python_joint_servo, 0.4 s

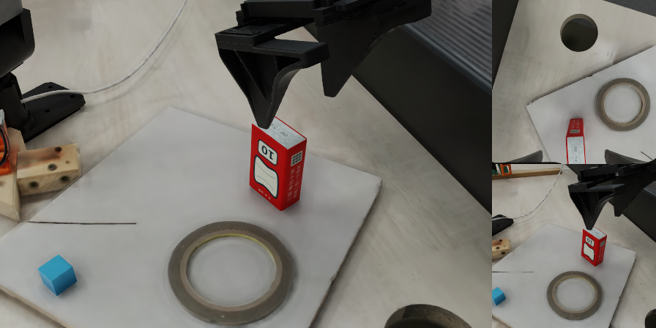R joints 13 98 83 -58 9 33, 335 77 129, 31 -9 -95, -35 -94 -3, 74. Camera 490 -256 358, -40 66 -64, 85 53 1
arm.servo_j([0.235, 1.707, 1.445, -1.017, 0.158, 0.572])
arm.gripper.move(0.074)

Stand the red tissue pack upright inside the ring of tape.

arm.servo_j([0.238, 1.723, 1.425, -1.051, 0.170, 0.596])
